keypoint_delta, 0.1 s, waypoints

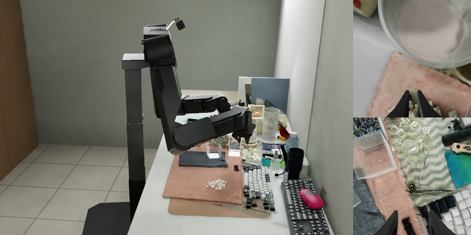R 298 693 1592, 19 91 38, 89 0 -46, 32. L 295 736 1873, 46 88 11, 28 -3 -96, 9. Base. Camera 810, 0 34 94, 100 0 0

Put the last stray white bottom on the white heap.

R500500500505499500497499504 L454503480506497492515496485 B500500500
